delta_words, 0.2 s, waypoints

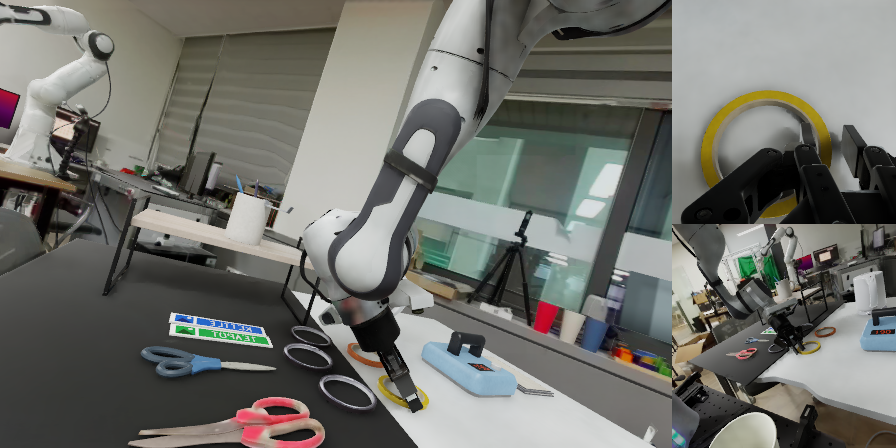R 216 247 567, 71 70 5, 7 0 -100, 27. Camera 264, 0 0 100, 95 -30 0

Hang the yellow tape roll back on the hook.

R left 1 down 1 tipaway 0 close 27
